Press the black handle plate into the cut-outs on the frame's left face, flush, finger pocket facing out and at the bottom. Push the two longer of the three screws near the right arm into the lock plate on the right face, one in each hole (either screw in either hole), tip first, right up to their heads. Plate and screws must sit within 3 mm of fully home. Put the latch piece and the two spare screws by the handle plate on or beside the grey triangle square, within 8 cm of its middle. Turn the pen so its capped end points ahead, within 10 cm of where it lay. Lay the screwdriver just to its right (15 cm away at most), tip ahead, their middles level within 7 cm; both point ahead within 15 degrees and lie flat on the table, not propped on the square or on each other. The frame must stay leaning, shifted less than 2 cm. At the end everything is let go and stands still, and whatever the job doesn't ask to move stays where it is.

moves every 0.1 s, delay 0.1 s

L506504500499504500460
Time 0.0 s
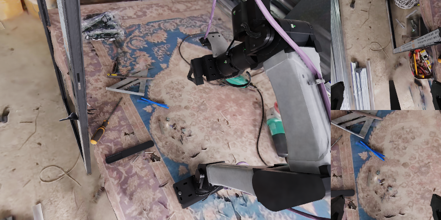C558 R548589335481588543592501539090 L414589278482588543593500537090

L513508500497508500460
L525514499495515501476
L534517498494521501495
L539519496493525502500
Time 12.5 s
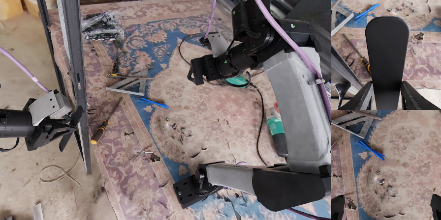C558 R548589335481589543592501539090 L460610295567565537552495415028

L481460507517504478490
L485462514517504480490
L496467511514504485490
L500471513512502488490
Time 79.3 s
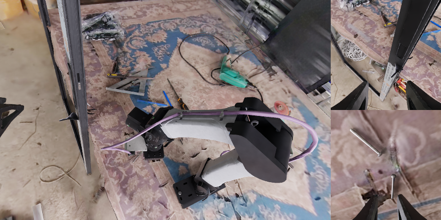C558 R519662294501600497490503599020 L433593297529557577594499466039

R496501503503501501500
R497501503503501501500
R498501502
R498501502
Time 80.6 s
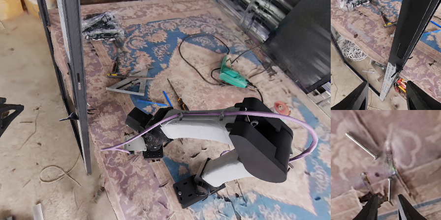C558 R519662294500600499491501600020 L433593297529557577594499466039

hold
hold
hold
R500503501
R500506502500501500500
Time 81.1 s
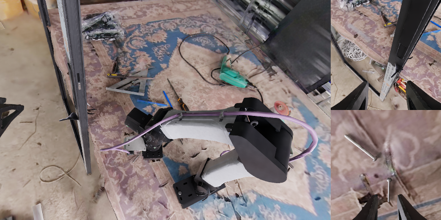C558 R518662295500600499491501600020 L433593297529557577594499466039

R500507502
R501508502
R500508502
R500508501
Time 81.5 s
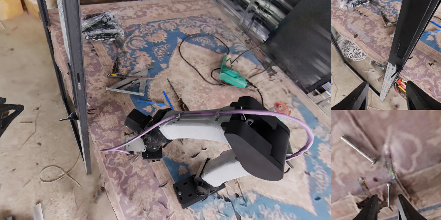C558 R518664295501600499491501600020 L433593297529557577594499466039

R499506501
R499503502
R500502502
R500502502
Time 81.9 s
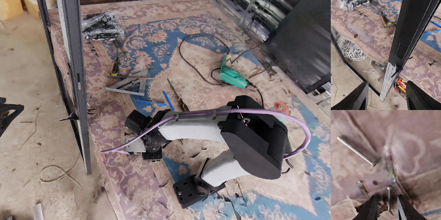C558 R519666294501600499491501600020 L433593297529557577594499466039

R500502501
R500502501
R500502501
R500502501
R500502502
R500501502
R500501501500501500480
R499501501500501500480
R500501501500501500494
hold
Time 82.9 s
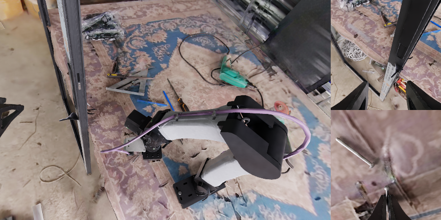C558 R518666295500600500492500600002 L433593297529557577594499466039

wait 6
R500490500
R500479500
R498463506500502500499
R494447513501504502499
R490455525501508503499
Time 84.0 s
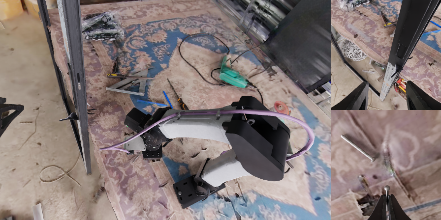C558 R518661296501600500493500600002 L433593297529557577594499466039

R491470531500510502499
R494486531499511500499
R491493532499512500499
R487494535500512502499
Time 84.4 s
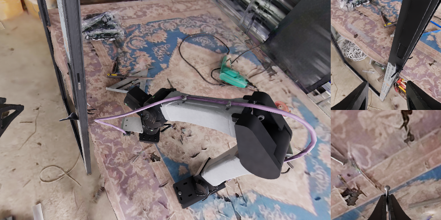C558 R514653307497600502505498600002 L433593297529557577594499466039

R483493539501513504499
R487493528501509503499
R485493528502509504499
R483492532502511505499
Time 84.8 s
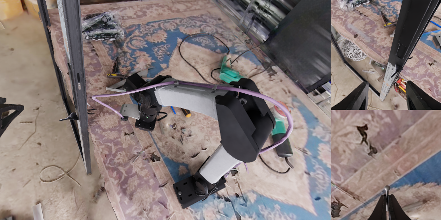C558 R510653318497600503517498598002 L433593297529557577594499466039

R480493541502513505499
R484493532502510505499
R484493530502510505499
R483493531502511505499
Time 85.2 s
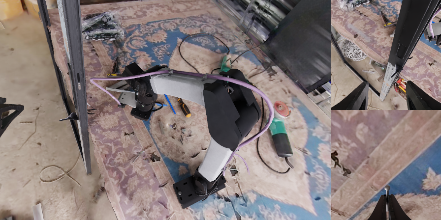C558 R506653329495600505529496596002 L433593297529557577594499466039

R479492541502514506499
R485493531501511505499
R486493529501511504499
R484493530501511504499
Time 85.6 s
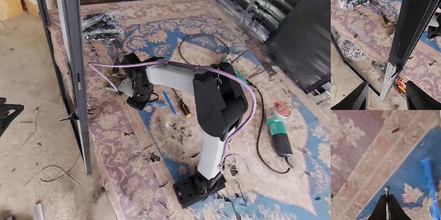C558 R502653340492599509540495591002 L433593297529557577594499466039

R480493539501513505499
R486494529501510504499
R488494528500511504499
R487494529500512504499
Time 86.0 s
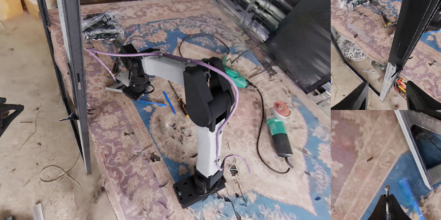C558 R497653351490599512550494586002 L433593297529557577594499466039

R482493539501514505499
R487495528500511504499
R489495527500511503499
R488495528499512503499
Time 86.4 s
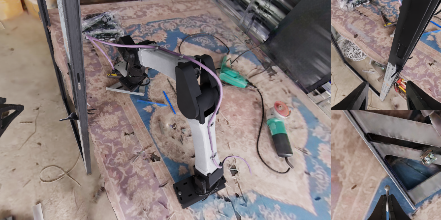C558 R493653362489598515561495579002 L433593297529557577594499466038

R484494536500513504499
R489495527500511503499
R493501521499510502499
R494504516499509502499
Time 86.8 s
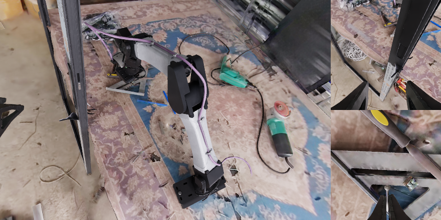C558 R488653372487598518569496572002 L433593297529557577594499466038

R493505516500507502499
R496509510500505501499
R499509505
R499508503
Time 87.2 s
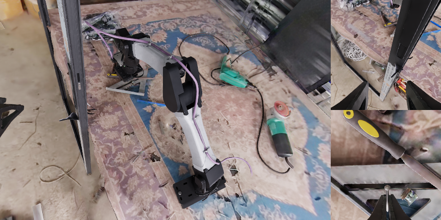C558 R487657376488598517574497567002 L433593297529557577594499466038

R498507504
R499509503
R499509503
R499510503
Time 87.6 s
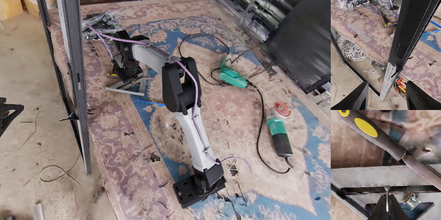C558 R487659376488598517574497567002 L433593297529557577594499466038

R498510504
R498508504
R499506503
R499503503
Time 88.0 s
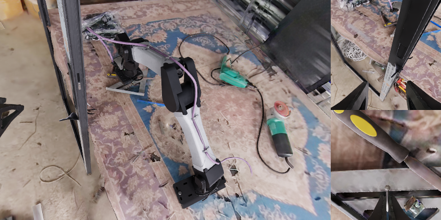C558 R487662376488598518574497567002 L433593297529557577594499466038

R499501503
R499500503
R499501503
R499500503
R499501502
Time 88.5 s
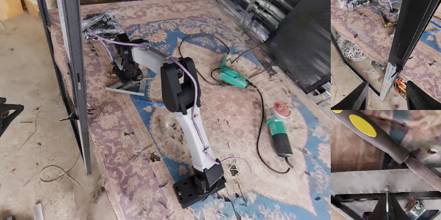C558 R487662376487598518574497567002 L433593297529557577594499466038

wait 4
R500501501500500500514
R500501501500500500511
R501501501500500500508
R500499501
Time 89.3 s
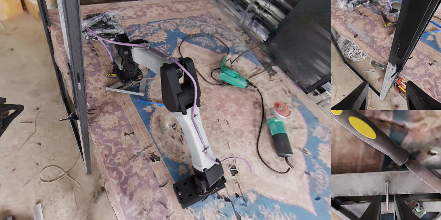C558 R486662376487598518575497567013 L433593297529557577594499466038

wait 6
R500490500
R500481500
R500464500
R499448501
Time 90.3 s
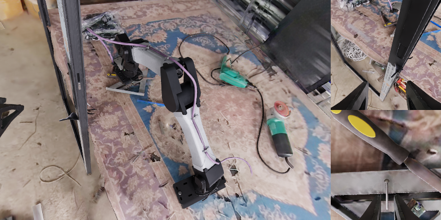C558 R487661376487598518575497567013 L433593297529557577594499466038

R502449492500495500505
R506459480499491498505
R512476462497483496500
R512480453498477496500
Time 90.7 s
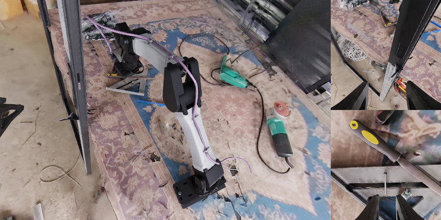C558 R487652376487598518573497569017 L433593297529557577594499466038

R508479453501472498500
R499477457504470501500
R495479459505468502500
R496482459504468502500
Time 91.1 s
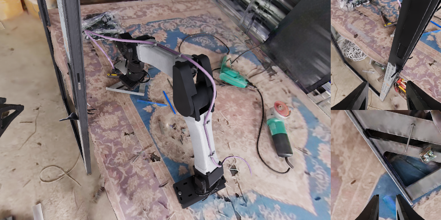C558 R494652360492599510555496583017 L433593297529557577594499466038

R498484459504468502500
R499485459504468502500
R500485458503468502500
R499485458503468502500
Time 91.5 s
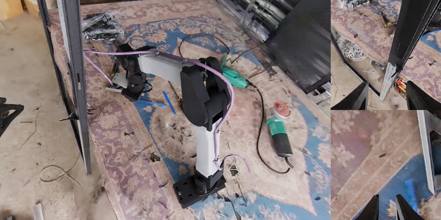C558 R496652346492599507529496595017 L433593297529557577594499466038

R500487457502469501500
R501489455502469501500
R502490455501469501500
R503490455501469501500
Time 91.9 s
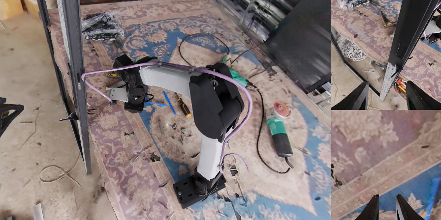C558 R498652332493600504501496600017 L433593297529557577594499466038

R504490455501469500500
R504491454501469500500
R505492453501469500500
R507493454501470499500
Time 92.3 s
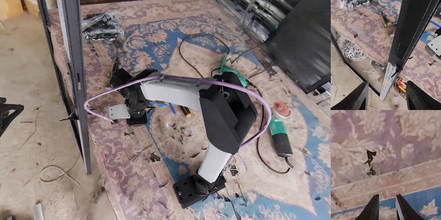C558 R500652318495600502473497596017 L433593297529557577594499466038

R508494455500470499500
R508494456500470499500
R509495456500470498500
R510496455501471498500
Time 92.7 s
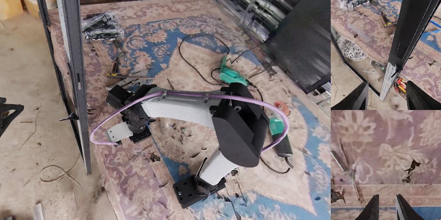C558 R503653304497600500446499584017 L433593297529557577594499466038

R511499457501472498500
R511501463500476498500
R508500476500483499500
R505504486500489500500
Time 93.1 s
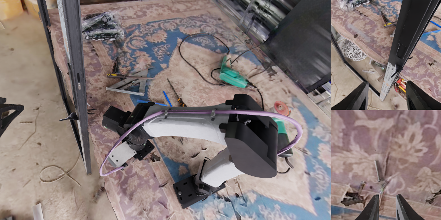C558 R505654291501600499427502568017 L433593297529557577594499466038

R503508492501492501500
R503510493501493501500
R502510493500494501500
R501507495500495501500
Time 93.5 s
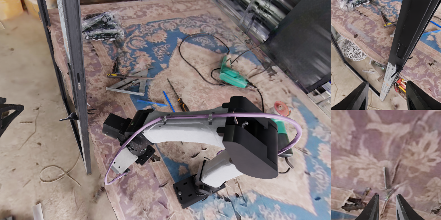C558 R506658289501600500423501563017 L433593297529557577594499466038

R501508496500496500500
R502508495500496499500
R503509495499496499500
R504509495499497499500
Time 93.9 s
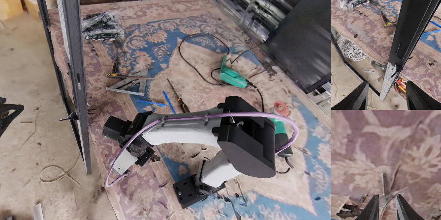C558 R506660289500600500422500562017 L433593297529557577594499466038

R504507496499497499500
R503504496499497499500
R503502496
R504501496499497499500
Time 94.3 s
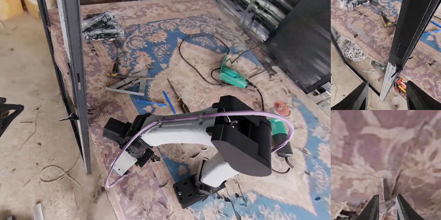C558 R506662289500600500422500562017 L433593297529557577594499466038

R505500495499497499500
R505500495499497499500
R506500495499497498500
R505500495499497498500
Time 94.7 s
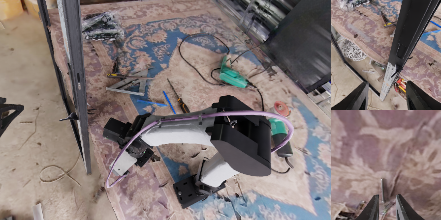C558 R505663289500600500422499562017 L433593297529557577594499466038

R505499495499497498500
R505499495499497498500
R505499495499497499500
R505499496499497499500
R505499495499497499500
R505499495499497498500
R505499495499497498500
R505499495499497498500
R505499495499497498500
R505499495499497498500
R505499496
R505499497
R504499498
R504499498
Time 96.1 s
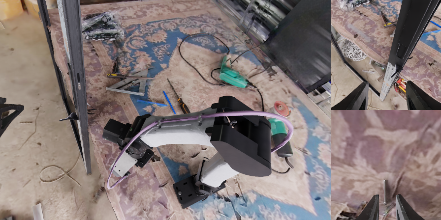C558 R506663288500600500420500560017 L433593297529557577594499466038

R503499498
R503499498
R503499498
R503499498
R503502499499501500500
R502505500
R502506500
R499508501
R498509501
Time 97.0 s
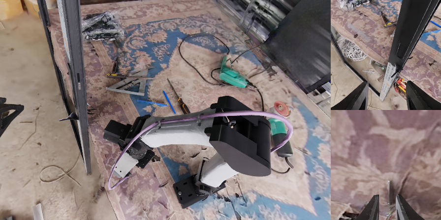C558 R507664287502600500420502560017 L433593297529557577594499466038

R497509501
R497506501
R497504501
R497502501
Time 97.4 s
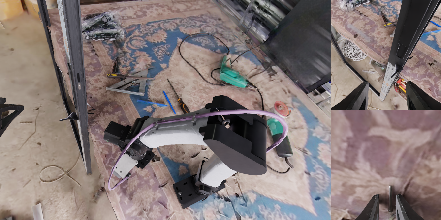C558 R507666287502600499420502560017 L433593297529557577594499466038

R497502501
R497502501
R497502501
R497502501
R497502501
R497502501
R497501501
R497501501500501501483
R497501501500501501483
R498501501500501501495
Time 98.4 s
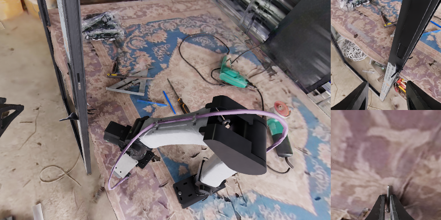C558 R507666288502600500420502560004 L433593297529557577594499466038

R498501501
R498501501
R498501501
R498501501
R498501501
R498501501
R498501501
R498501501
R498501500
R498501500
R498501501
R498501501
R498501501
R498501500
R498501501
R498501501
R498501500
R498501500
R498501500
R498501500
R498501501
R498501501
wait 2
R499490500
R499479500
R497462504500503501499
R496446508500505502499
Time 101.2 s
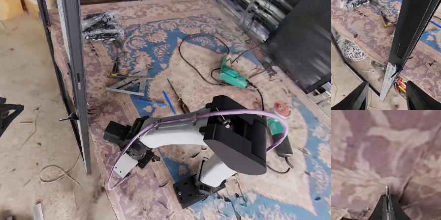C558 R507664288502600499420502560002 L433593297529557577594499466038

R495452519500512503499
R499467526499517502499
R501485531498522500499
R499492533497524500499
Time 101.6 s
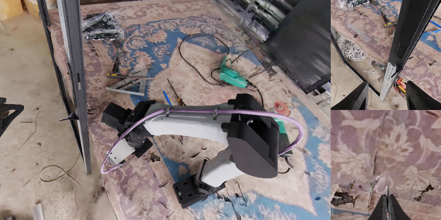C558 R503653296496600502429496570002 L433593297529557577594499466038

R494495535497525501499
R491494536498525503499
R489493536498525504499
R487493537499525505499
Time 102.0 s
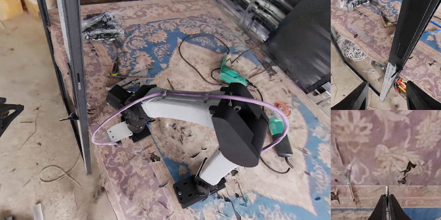C558 R501653308495600502449496586002 L433593297529557577594499466038

R486493538499526505499
R486493539500526505499
R485493540500527505499
R485492540500527506499
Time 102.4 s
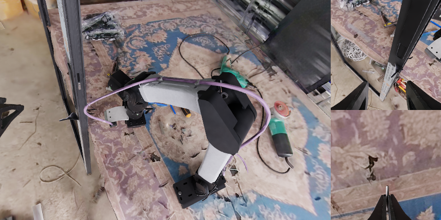C558 R498653321493600503474495596002 L433593297529557577594499466038

R485493541500527506499
R486493541500527506499
R486493541500527506499
R486493540499527506499
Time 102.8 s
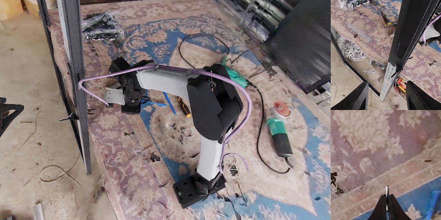C558 R494653334489599507501493600002 L433593297529557577594499466038

R487493540499527505499
R488493539499528505499
R489493538498528505499
R490494538498528504499
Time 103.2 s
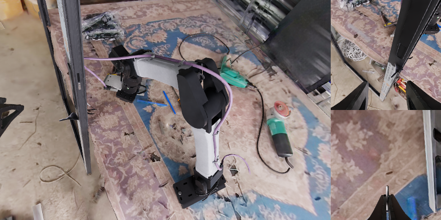C558 R489653348486598511528493596002 L433593297529557577594499466038

R491494539498528504499
R492495538498528504499
R493495537498528503499
R494495535499527503499
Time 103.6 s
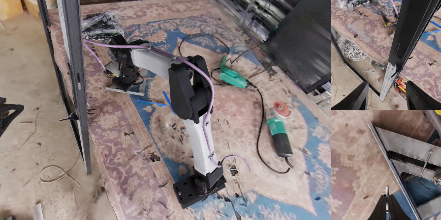C558 R485653362484598515553496585002 L433593297529557577594499466038

R497496523499520502499
R501501516498516501499
R502505515498514500499
R501504514499511499499
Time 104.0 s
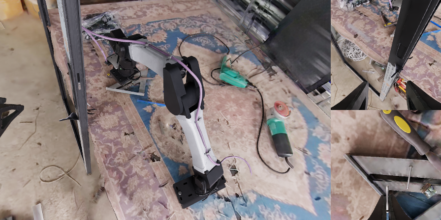C558 R482654370484597516568499573002 L433593297529557577594499466038

R502508509500508499499
R504508504500505499499
R503508503501503499499
R503509504502503499499
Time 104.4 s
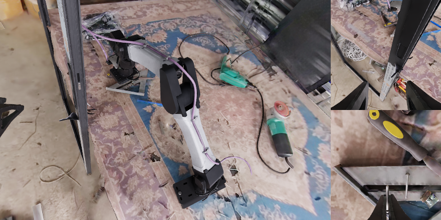C558 R482657372485598516573500568002 L433593297529557577594499466038

R502508505502502499499
R502508505
R501508505
R502509504
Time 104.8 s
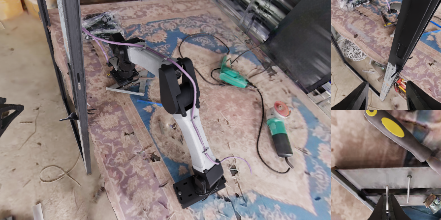C558 R482660372485598516574500568002 L433593297529557577594499466038

R502509504
R502506504
R502503504
R503501504
